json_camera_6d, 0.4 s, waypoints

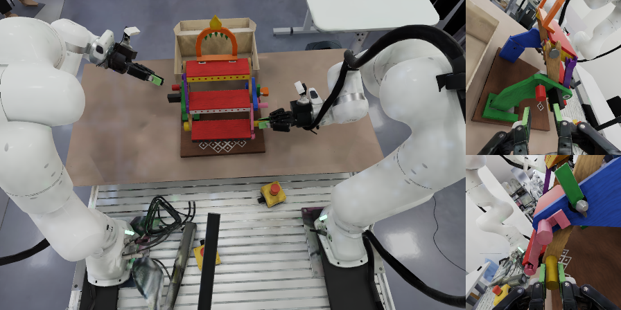R 102 -110 966, -98 16 9, -2 -57 82, 20. L -252 -253 947, 89 43 18, 3 33 -94, 34. Camera 939, -1 -43 -90
{"right": {"position": [0.102, -0.110, 0.966], "rotation": [-0.184, -0.804, -0.566, -0.016, -0.573, 0.819], "gripper": 0.020}, "left": {"position": [-0.252, -0.253, 0.947], "rotation": [0.462, -0.842, -0.279, 0.028, 0.328, -0.944], "gripper": 0.034}}

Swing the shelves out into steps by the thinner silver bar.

{"right": {"position": [0.102, -0.109, 0.966], "rotation": [-0.181, -0.806, -0.563, -0.016, -0.570, 0.821], "gripper": 0.031}, "left": {"position": [-0.252, -0.253, 0.947], "rotation": [0.462, -0.842, -0.280, 0.029, 0.329, -0.944], "gripper": 0.034}}
